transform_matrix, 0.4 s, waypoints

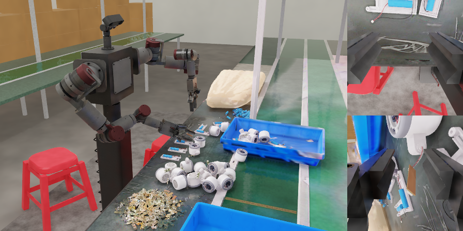R 393 126 49, 72 54 -43, -35 -25 -90, 31. L 335 355 139, 7 1 -100, 1 -100 -1, 51. Camera 932 -1681 863, -32 88 -34, 94 34 0
right matrix: 0.597 -0.350 0.722 0.393 -0.802 -0.254 0.541 0.126 -0.006 -0.902 -0.432 0.049; gripper: 0.031
left matrix: 0.997 0.006 0.074 0.335 0.005 -1.000 0.006 0.355 0.074 -0.005 -0.997 0.139; gripper: 0.051

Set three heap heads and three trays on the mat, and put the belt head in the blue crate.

right matrix: 0.606 -0.342 0.718 0.389 -0.796 -0.270 0.542 0.123 0.008 -0.900 -0.436 0.068; gripper: 0.032
left gripper: 0.053
